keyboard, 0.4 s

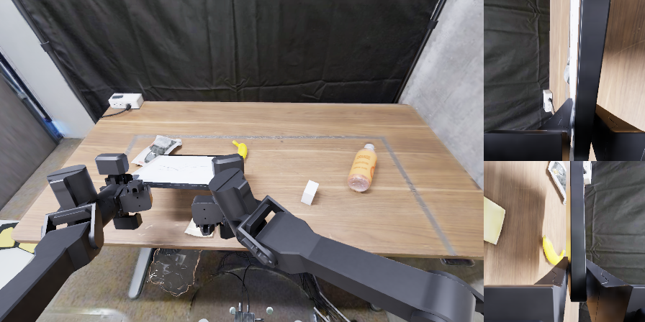R -51 434 330, -35 42 83, -4 -90 44, 9. L -278 457 365, 7 43 90, 3 90 -43, 9. Camera 629, -1 73 68, 100 1 0

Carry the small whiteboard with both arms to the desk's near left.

R> a20 f7 q1 j1 x9 L> a21 f5 s4 q2 j1 x9
